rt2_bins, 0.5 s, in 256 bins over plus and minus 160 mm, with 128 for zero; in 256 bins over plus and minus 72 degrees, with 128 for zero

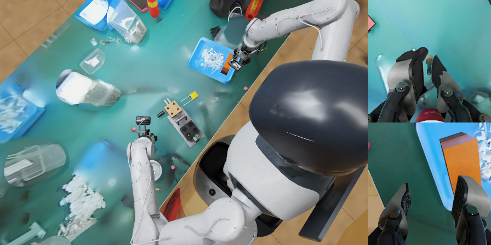R 331 -429 123, 2 22 -98, 100 -6 1, 52. L 446 192 105, 27 -32 -91, -76 -64 0, 4. Camera 215 203 1179, 12 -16 -98, -77 -63 1

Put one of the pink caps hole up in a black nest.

0 47 148 96 126 128 73 175 123 25 133 128 128 118 255
